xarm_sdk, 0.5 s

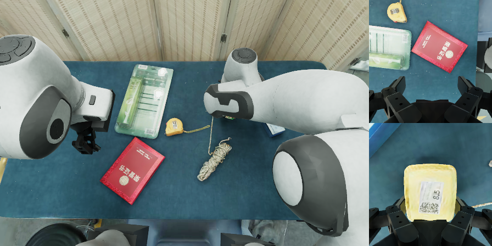R 570 -133 42, 0 -1 -100, -95 30 0, 72. L 333 250 302, -2 -2 -100, -100 -2 2, 85. Camera 149 -3 870, 38 4 -93, 8 -100 -1
right.set_servo_cartesian([570.1, -133.3, 42.2, -179.8, -0.3, -107.5])
right.set_gripper_position(716)
left.set_servo_cartesian([332.9, 250.1, 302.1, 179.1, -1.4, -89.0])
left.set_gripper_position(850)

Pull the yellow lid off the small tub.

right.set_servo_cartesian([566.4, -131.9, 113.4, -180.0, -0.2, -107.6])
right.set_gripper_position(315)
